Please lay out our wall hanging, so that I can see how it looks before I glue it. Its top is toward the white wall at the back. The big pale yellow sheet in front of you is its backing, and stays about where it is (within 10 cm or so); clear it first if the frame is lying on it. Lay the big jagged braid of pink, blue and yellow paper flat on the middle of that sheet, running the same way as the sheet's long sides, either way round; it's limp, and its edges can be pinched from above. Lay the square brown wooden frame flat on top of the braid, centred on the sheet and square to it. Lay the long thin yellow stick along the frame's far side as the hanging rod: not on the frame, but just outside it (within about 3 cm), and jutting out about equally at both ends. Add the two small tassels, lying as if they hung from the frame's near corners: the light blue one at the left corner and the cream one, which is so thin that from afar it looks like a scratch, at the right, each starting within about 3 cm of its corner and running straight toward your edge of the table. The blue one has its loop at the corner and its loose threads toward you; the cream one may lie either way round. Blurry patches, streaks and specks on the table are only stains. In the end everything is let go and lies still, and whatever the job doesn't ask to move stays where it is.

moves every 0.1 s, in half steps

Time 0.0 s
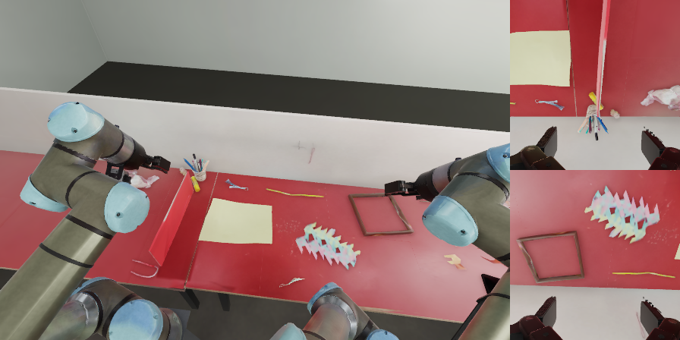C547 R613632352502589545400499508087 L427633372506589545401500513087

R490526497498494500492
R481552494496486500492
R466586488490472499484
R460602486486462500491
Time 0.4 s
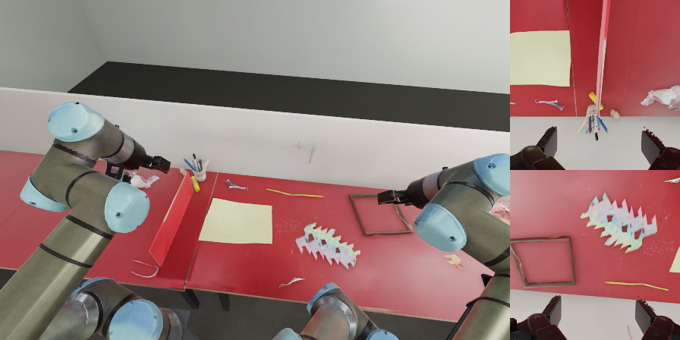C547 R609643350497591542400499496075 L427633372506589545401500513087

R454620483481450496483
R454624483481444496491
R454624481479440492484
R456620483479440492492
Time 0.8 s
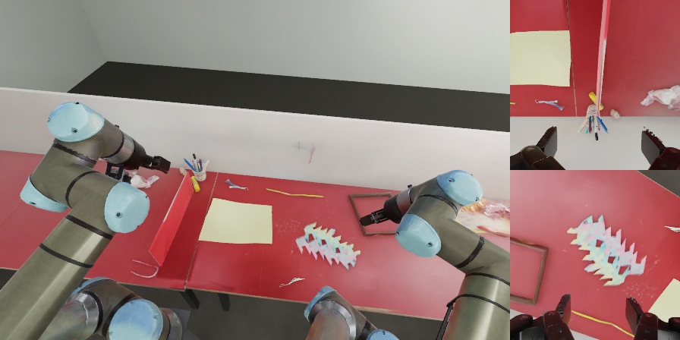C547 R600665347488596527408500462057 L427633372506589545401500513087

R456618483481438488484
R458616482483438488491
R456618483482436486484
R456620483482438484491
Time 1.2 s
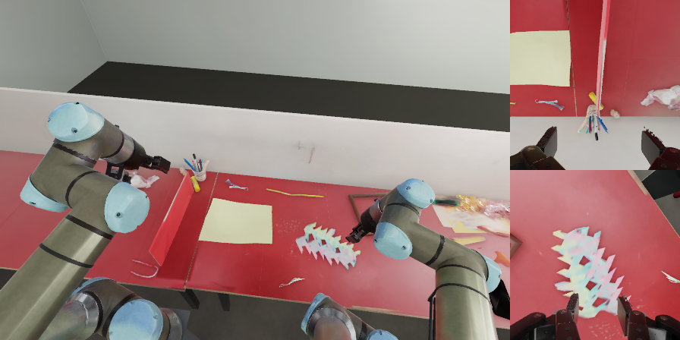C547 R592687344489599511430500429040 L427633372506589545401500513087

R454624483486440483486
R456626481488444483493
R456618483492452485494
R458610482493460487500
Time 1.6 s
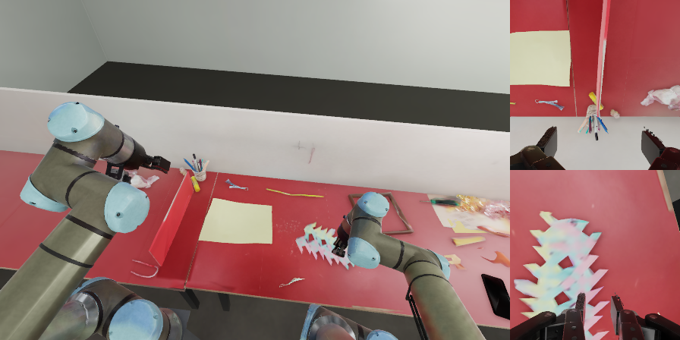C547 R584709341497600502458500409030 L427633372506589545401500513087

R464584488497476492500
R473568489498486496500
R485534494
R494514497
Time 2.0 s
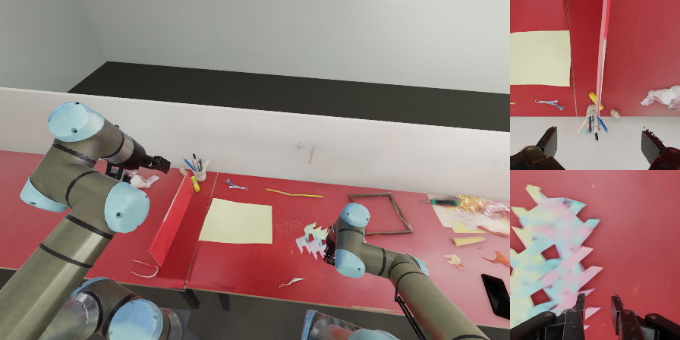C547 R579720339500600500466500406030 L427633372506589545401500513087

hold
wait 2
R500518500
R500538500
R500548498
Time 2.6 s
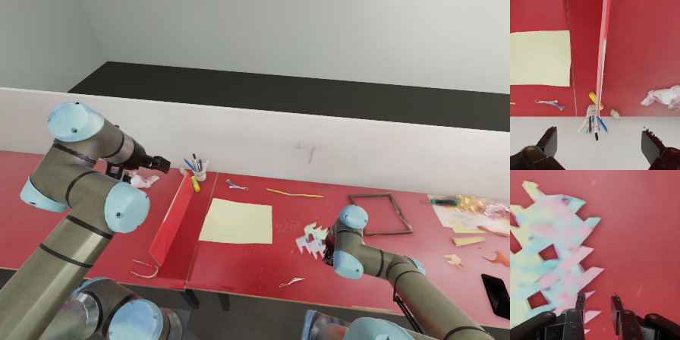C547 R579723339500600500466500406030 L427633372506589545401500513087

R500544498
R500532498
R500526498
R500514498
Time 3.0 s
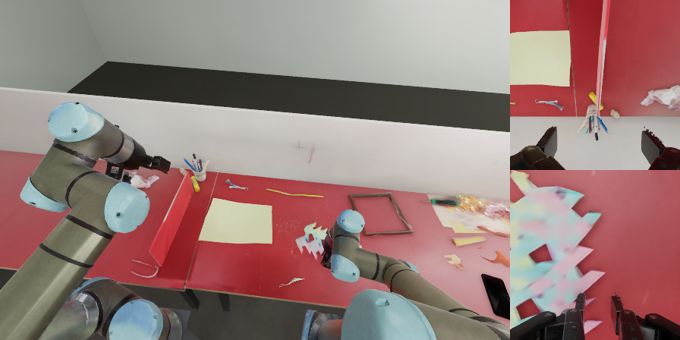C547 R579729339500600500466500406030 L427633372506589545401500513087

R500510498
R500504500500500500470
R500504500500500500470
R500502500500500500472
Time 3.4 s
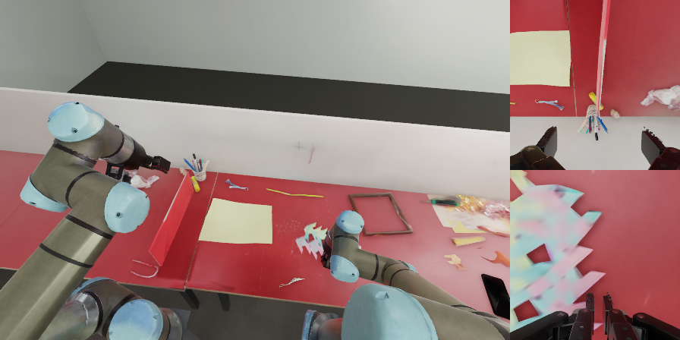C547 R579731339500600500466500406011 L427633372506589545401500513087

R500502498500500500488
R500500498500500500492
R500500498500500500492
R500500500500500500492
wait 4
R500478500
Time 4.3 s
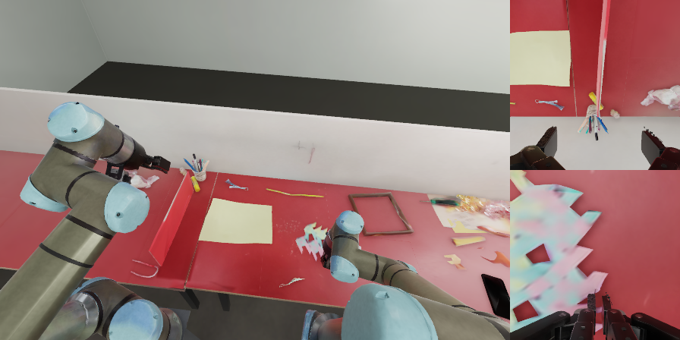C547 R579730339500600500466500406009 L427633372506589545401500513087

R500454502
R505420511
R508406517
R513392529
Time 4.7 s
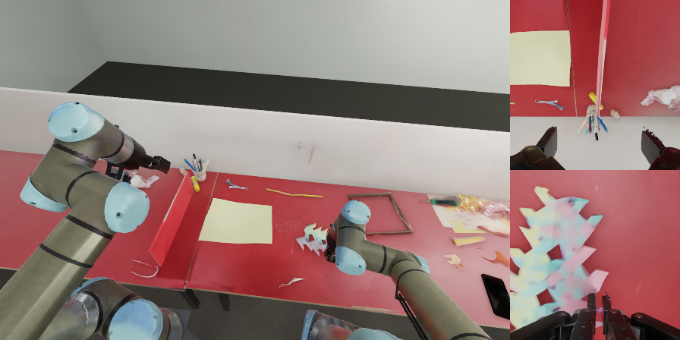C547 R580719340500600500466500406009 L427633372506589545401500513087

R518390536
R517392544
R515394545
R502416540
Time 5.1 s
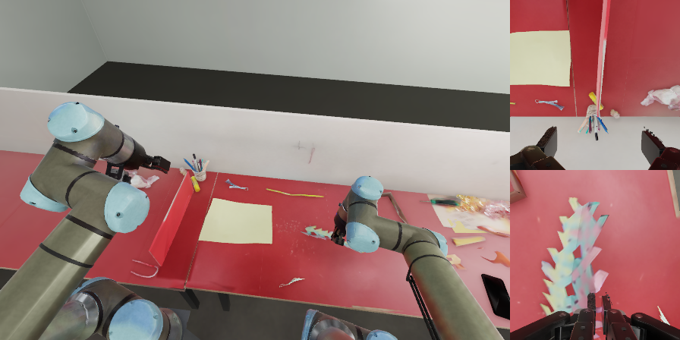C547 R583697348500600500466500406009 L427633372506589545401500513087

R494436535
R481462528
R479472524500498500492
R457480533500496500492
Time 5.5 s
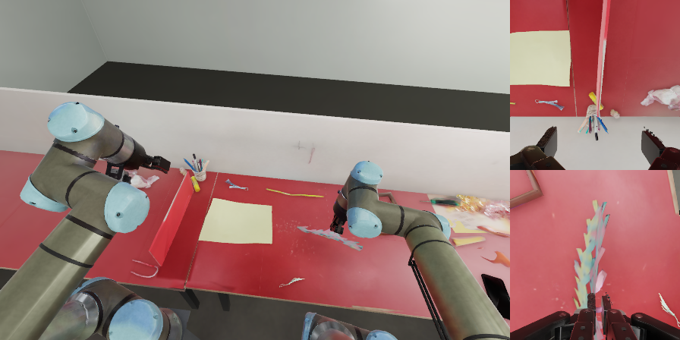C547 R580689354500600500467500406009 L427633372506589545401500513087

R440482543500494500492
R418484557500492500492
R410484564500490500492
R403486571500488500492
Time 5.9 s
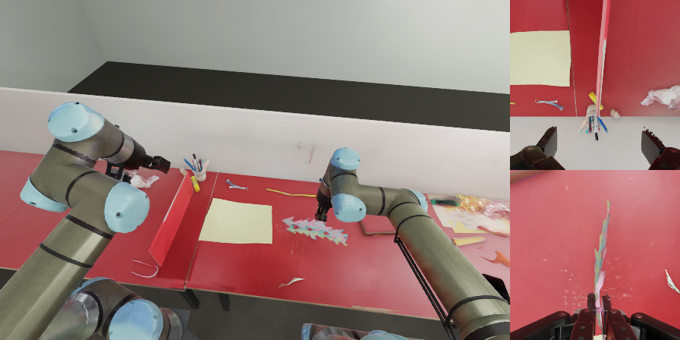C547 R567687363500600500471500404009 L427633372506589545401500513087

R401486571500488500492
R401488569500488500492
R401488569500486500492
R403490569500486500492
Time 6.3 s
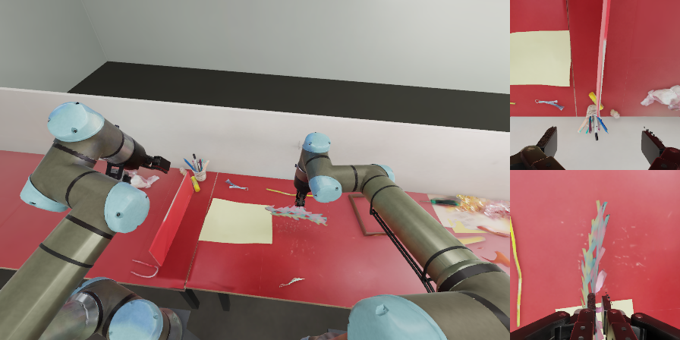C547 R547684377500600500480500402009 L427633372506589545401500513087

R403490569500486500492
R403492569500486500492
R401492569500484500492
R401498569498486500492
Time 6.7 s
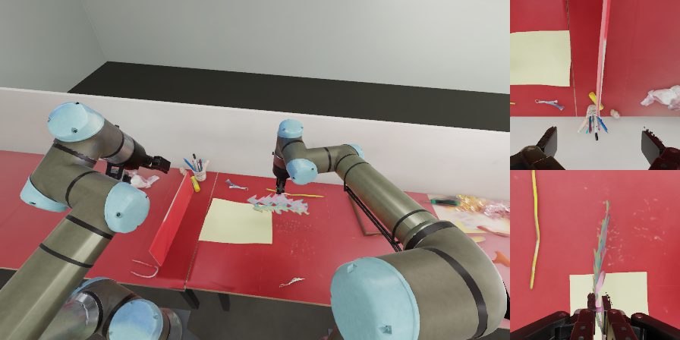C547 R529682390500600500490500401009 L427633372506589545401500513087

R401502569498486500492
R437504545500492500492
R472502517
hold
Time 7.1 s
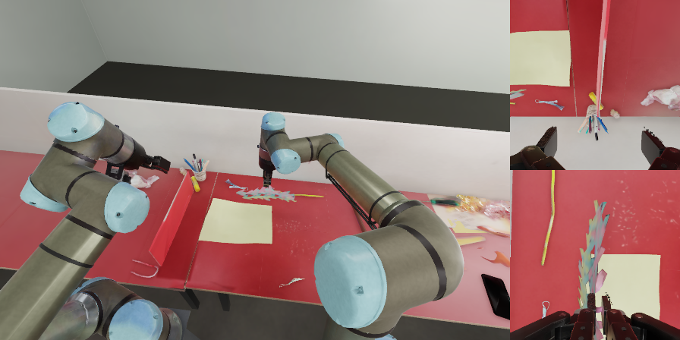C547 R519683398500600500495500400009 L427633372506589545401500513087

hold
hold
R463502526500496500492
R427506552500492500492
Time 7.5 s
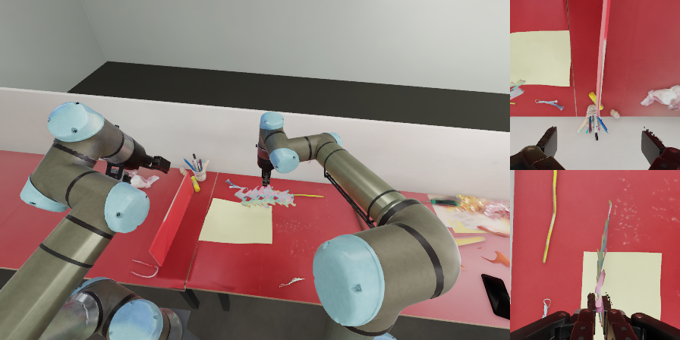C547 R515683400500600500496500400009 L427633372506589545401500513087

R401512569500490498492
R401514567498490498492
R406522526498494500492
R412530485
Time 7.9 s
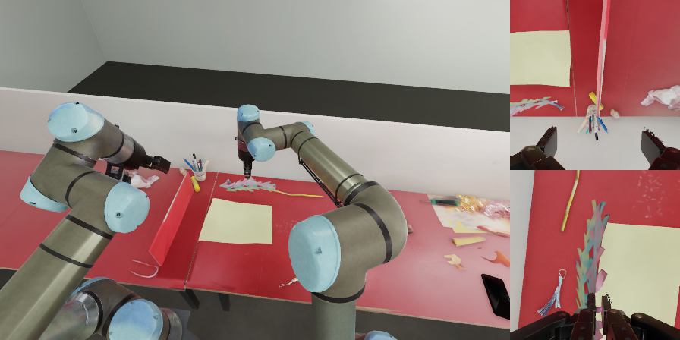C547 R499685410500600500501500400009 L427633372506589545401500513087

R444530446
R473526439
R495520434
R493516436
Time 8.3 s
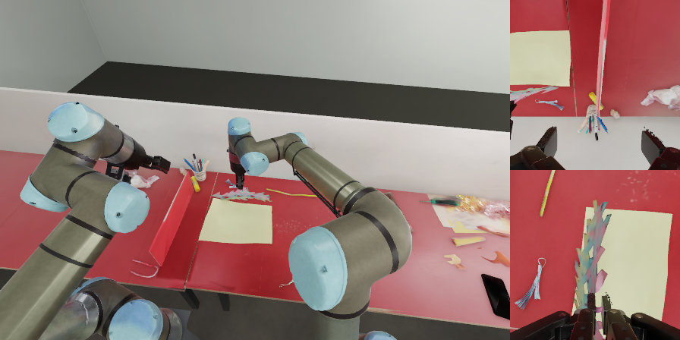C547 R492690399500600500501500400009 L427633372506589545401500513087

R492524424
R490532411
R489542399
R489550397
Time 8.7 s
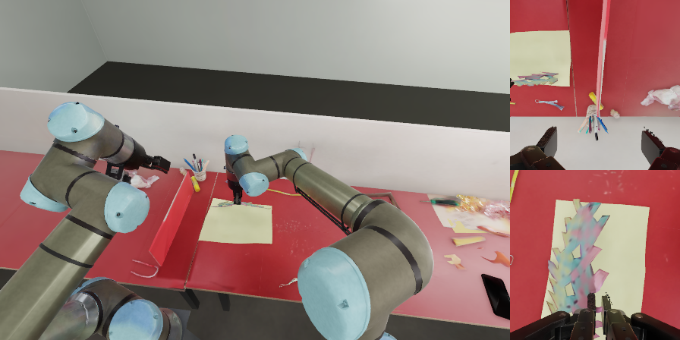C547 R490697381500600500501500400009 L427633372506589545401500513087

R489564401
R490576409
R492590430
R496600446
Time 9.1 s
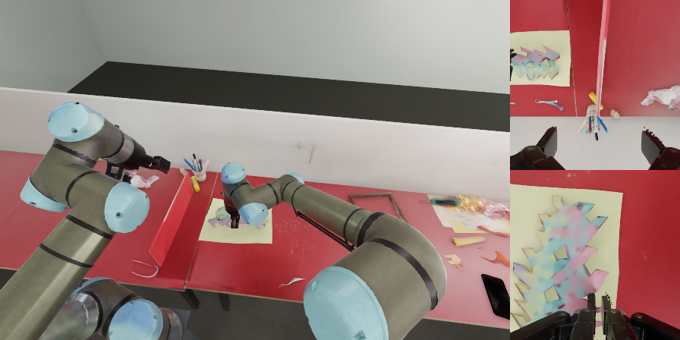C547 R488711366500600500501500400009 L427633372506589545401500513087

R499598474
R499592492
R501568506
R501552508
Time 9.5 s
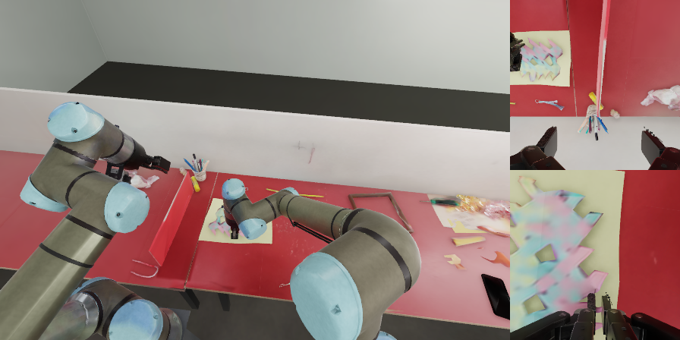C547 R488725364500600500501500400009 L427633372506589545401500513087

R503528506
R502518504
R502506500
R502504500
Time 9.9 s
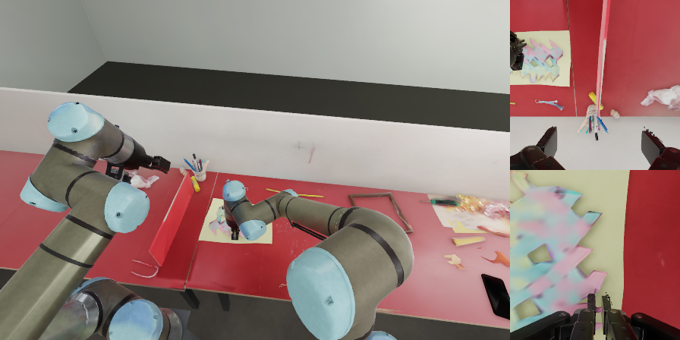C547 R488729365500600500501500400009 L427633372506589545401500513087

hold
hold
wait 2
R500500500500500500518
R500500500500500500518
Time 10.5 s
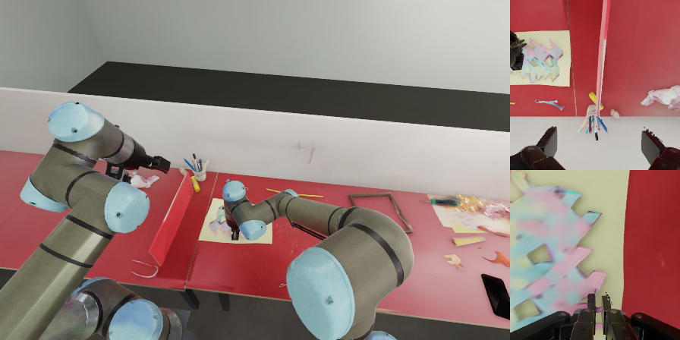C547 R488729364500600500501500400014 L427633372506589545401500513087

R500500500500500500518
R500500500500500500506
hold
hold
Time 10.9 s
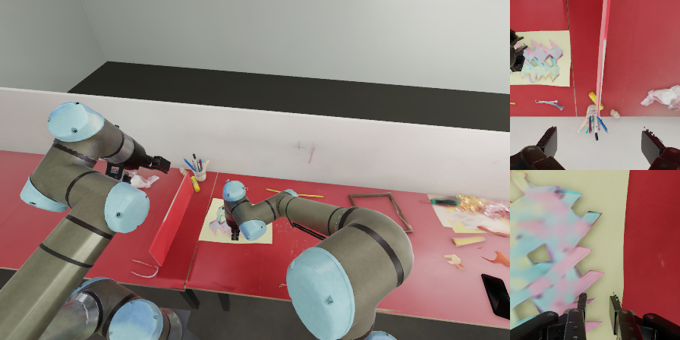C547 R488729364500600500501500400026 L427633372506589545401500513087

hold
R502470502
R504440502
R543426511502506500500
R581434519502514500500
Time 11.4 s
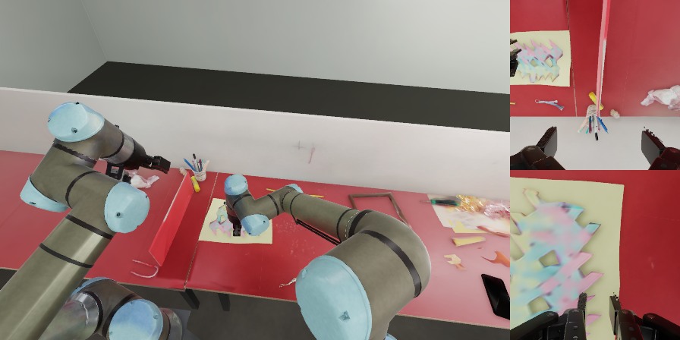C547 R490721365500600500500500400026 L427633372506589545401500513087

R622462527500524500500
R632482530500530500500
R640498529500538500500
R638498531502542500500
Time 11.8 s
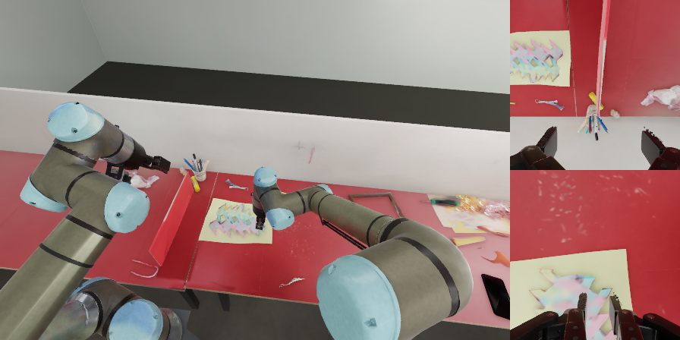C547 R517717371500600500479500402026 L427633372506589545401500513087

R638498531500546500500
R638498531500548500500
R638496531500552500500
R638496529500552500500
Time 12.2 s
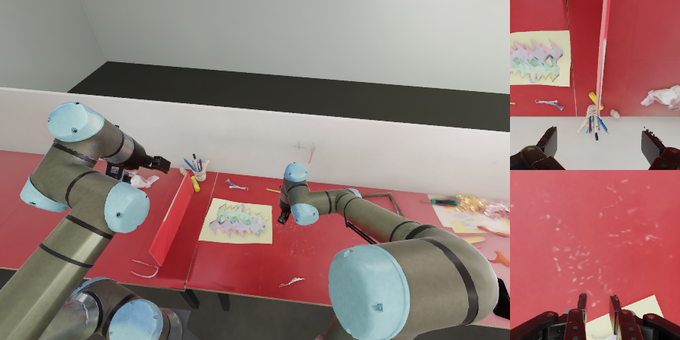C547 R543717376500600500449500414026 L427633372506589545401500513087

R638496531502554500505
R638498529502554500505
R638498531502554500507
R638498531500554500500
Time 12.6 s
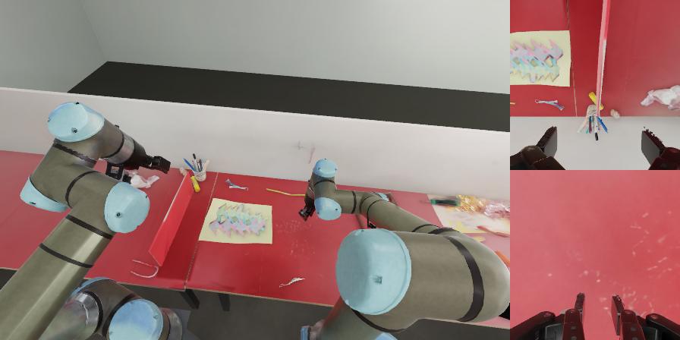C547 R569717382500600500423500436032 L427633372506589545401500513087

R638498531500554500505
R638498531500552500500
R640498531500550500500
R640498531500548500500
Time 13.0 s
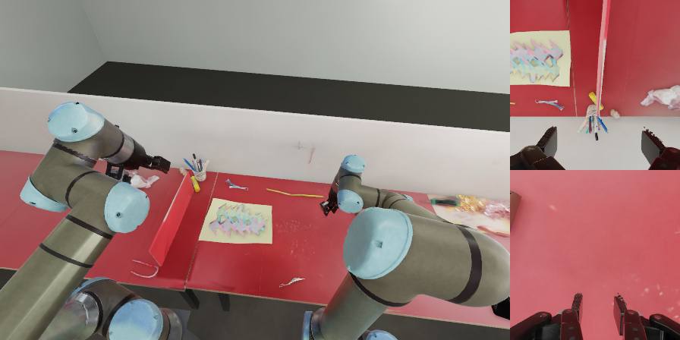C547 R595717388500600500406500465036 L427633372506589545401500513087

R640500531500544500500
R638500531500540500500
R630508528500534500500
R622514527500528500500
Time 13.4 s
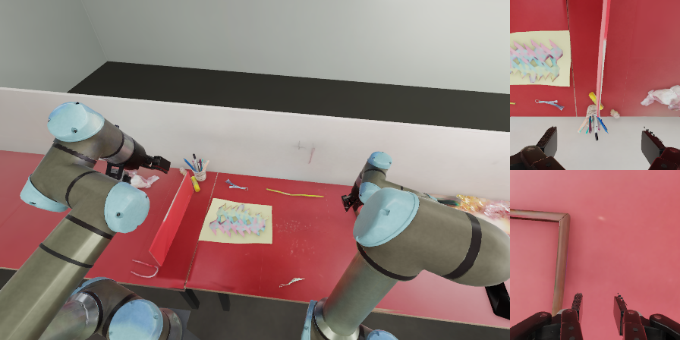C547 R620717393500600500401500489036 L427633372506589545401500513087

R591526520500518500500
R568532517500512500500
R531522507
R515508504
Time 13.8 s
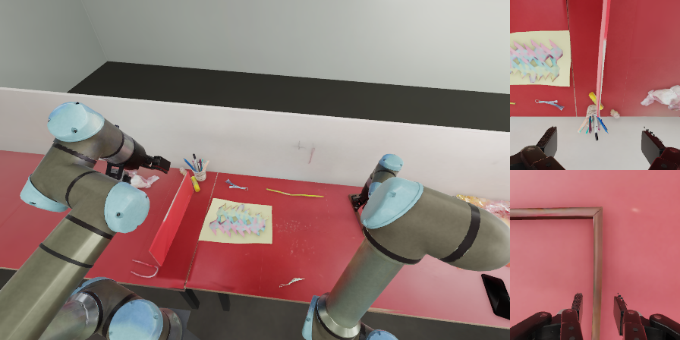C547 R631722395500600500400500496036 L427633372506589545401500513087

hold
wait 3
R500516502
R500536502
R500548500
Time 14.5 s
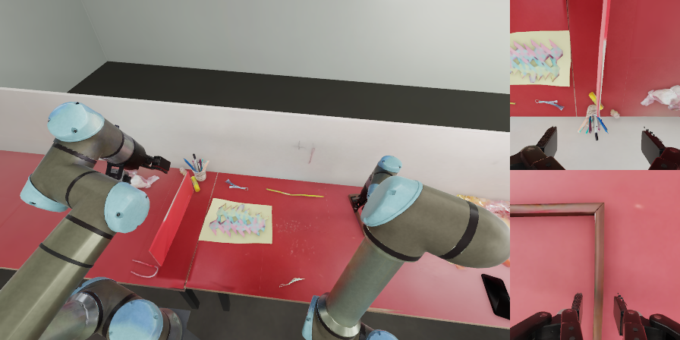C547 R631725396500600500400500496036 L427633372506589545401500513087

R498544498
R498534498
R498528498
R500516498
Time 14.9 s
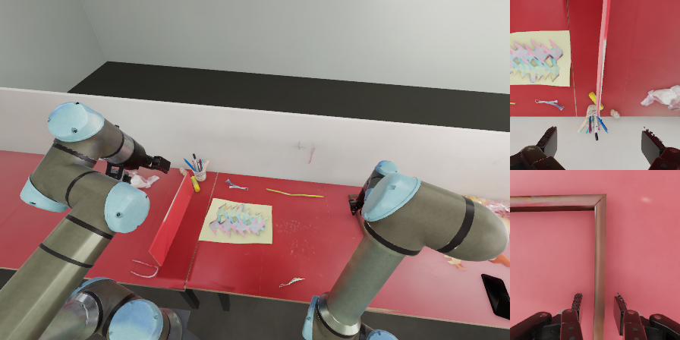C547 R631732396500600500400500496036 L427633372506589545401500513087

R498510498
R500504498500500500463
R500504500500500500463
R500504498500500500466
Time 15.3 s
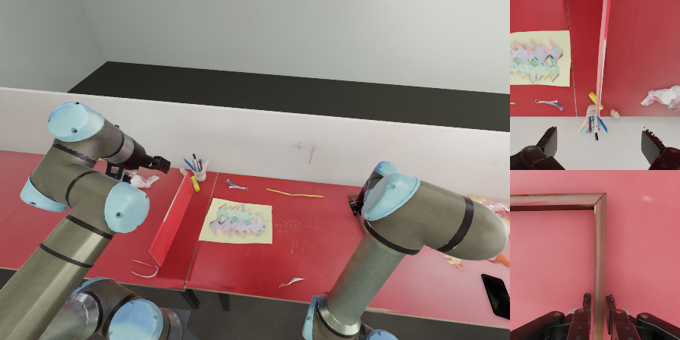C547 R631732396500600500400500496015 L427633372506589545401500513087

R498502498500500500483
R498502498500500500487
R500500500500500500487
R500500500500500500487
hold
R500480500
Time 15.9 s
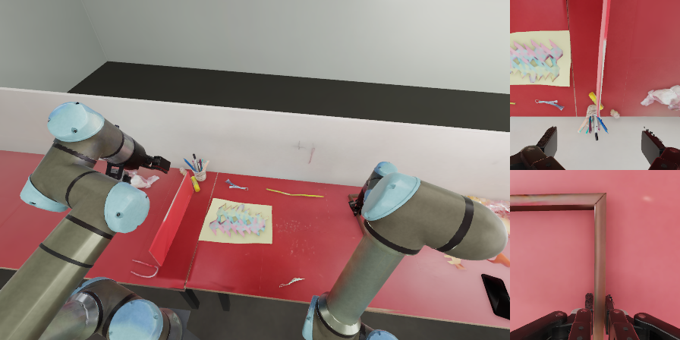C547 R631732396500600500400500496013 L427633372506589545401500513087

R500460500
R490430501
R480418502
R434434499
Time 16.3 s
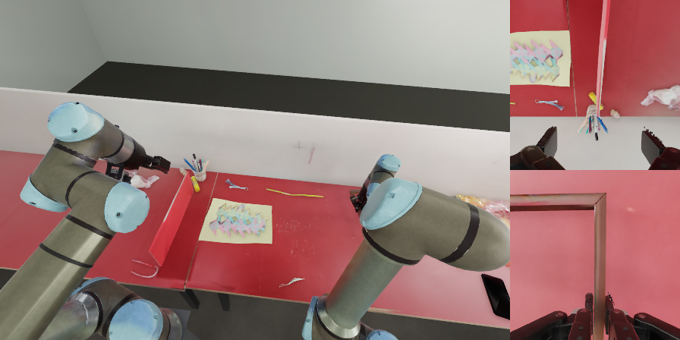C547 R628721395500600500400500496013 L427633372506589545401500513087

R395462497
R358488493500502500490
R354494492500504500490
R350498490500506500490
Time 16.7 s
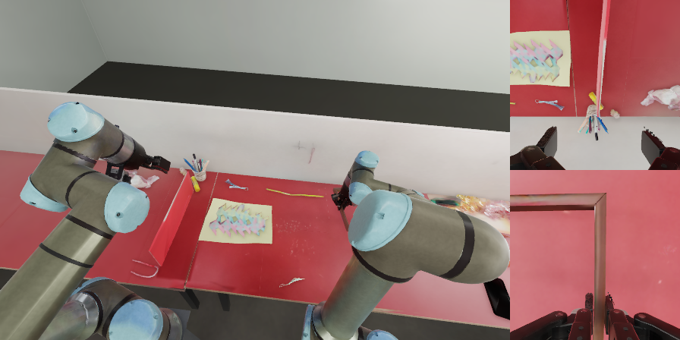C547 R603718394500600499400500498013 L427633372506589545401500513087

R352498492
R352498494502506500490
R352498492
R350498492502506500490
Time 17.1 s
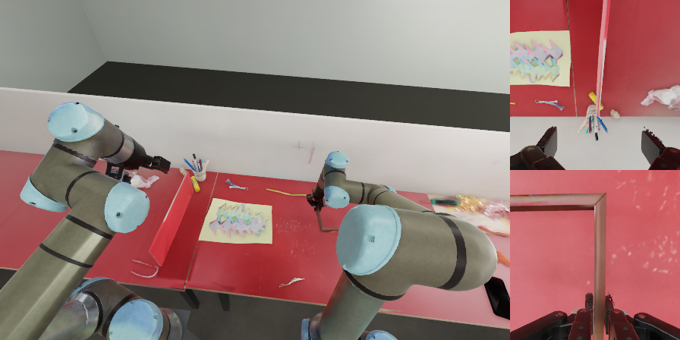C547 R579718392500600500400500501013 L427633372506589545401500513087

R350498492500506500490
R350498494500506500490
R350498492500506500490
R350500492
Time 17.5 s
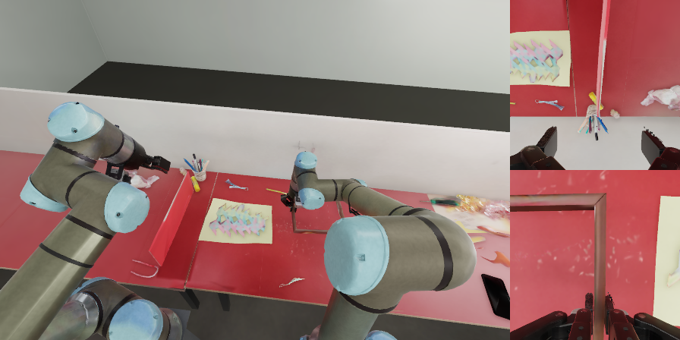C547 R551718391500600500400500504013 L427633372506589545401500513087

R350500492500506500490
R350500492
R350500492500506500490
R350500492500506500490
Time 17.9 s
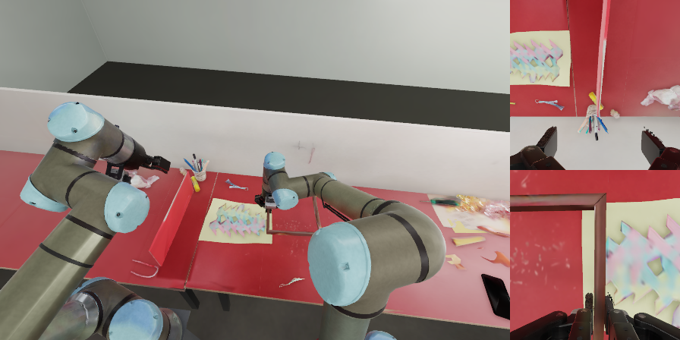C547 R524718389500600500400500507013 L427633372506589545401500513087

R350500492500506500490
R348500492500504500490
R348500492500504500490
R350500492
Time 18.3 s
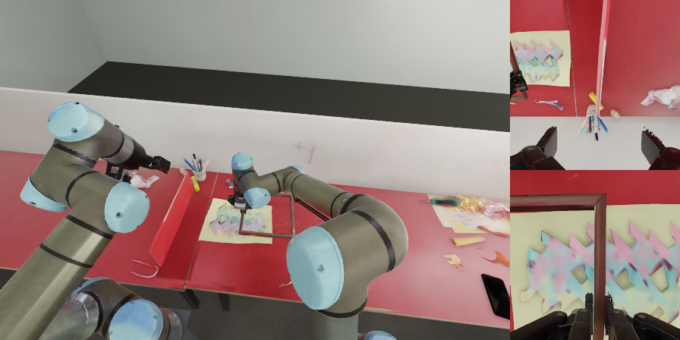C547 R492718387500600500401500511013 L427633372506589545401500513087

R352500492500504500490
R362506493
R375512494
R415536495
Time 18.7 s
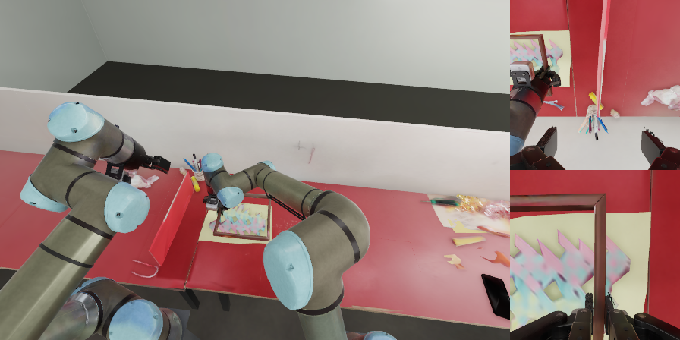C547 R468720386500600500401500512013 L427633372506589545401500513087

R449556497
R482556500
R492544499
R498524500
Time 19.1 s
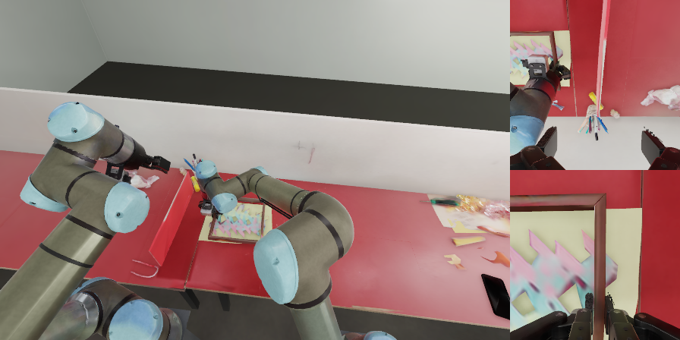C547 R464728386500600500401500512013 L427633372506589545401500513087

R498516500
R498504500
hold
hold
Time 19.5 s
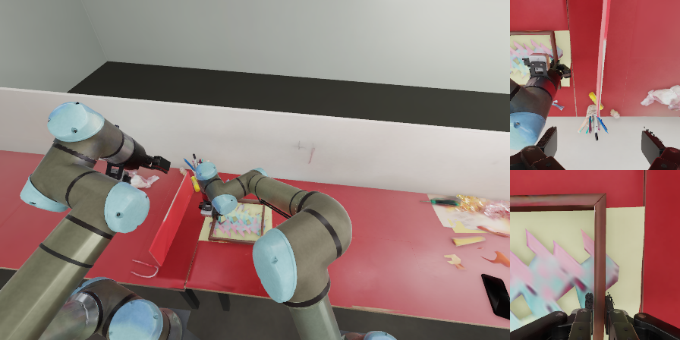C547 R464730386501600499401501512013 L427633372506589545401500513087

hold
hold
hold
hold
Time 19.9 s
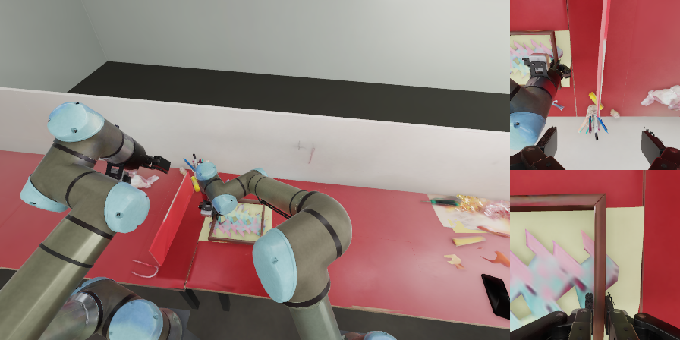C547 R464730386500600500401500512013 L427633372506589545401500513087

R500498500500502500515
R500498500500502500515
R500498500500500500515
R500498500500500500505
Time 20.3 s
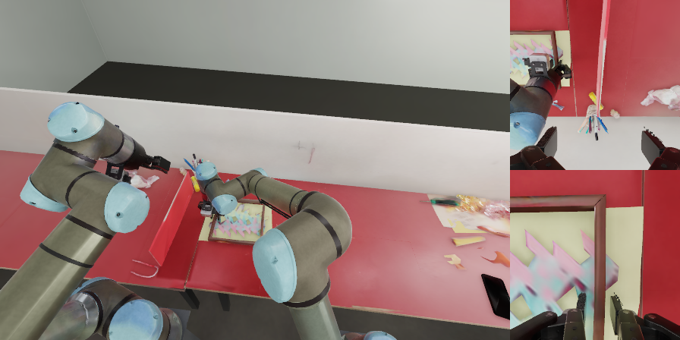C547 R464730386500600500401500513028 L427633372506589545401500513087

hold
hold
hold
hold
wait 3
